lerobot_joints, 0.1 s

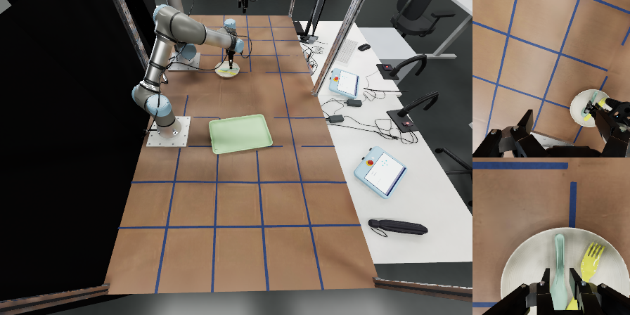R joints 138 -47 77 -122 -91 48, 387 264 39, 0 1 -100, 1 -100 -1, 29. L joints -63 -87 -93 -93 90 7, 468 463 342, -4 -1 -100, 34 -94 0, 88. Camera 408 -1135 988, 1 50 -87, 100 -1 1
{"right_j1.pos": 138.4, "right_j2.pos": -47.4, "right_j3.pos": 77.2, "right_j4.pos": -121.6, "right_j5.pos": -90.7, "right_j6.pos": 47.9, "right_grip.pos": 34, "left_j1.pos": -63.4, "left_j2.pos": -87.2, "left_j3.pos": -92.8, "left_j4.pos": -92.5, "left_j5.pos": 90.4, "left_j6.pos": 6.6, "left_grip.pos": 100}

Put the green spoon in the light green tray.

{"right_j1.pos": 138.2, "right_j2.pos": -46.2, "right_j3.pos": 77.7, "right_j4.pos": -122.9, "right_j5.pos": -90.5, "right_j6.pos": 48.0, "right_grip.pos": 33, "left_j1.pos": -63.4, "left_j2.pos": -87.2, "left_j3.pos": -92.8, "left_j4.pos": -92.5, "left_j5.pos": 90.4, "left_j6.pos": 6.6, "left_grip.pos": 100}
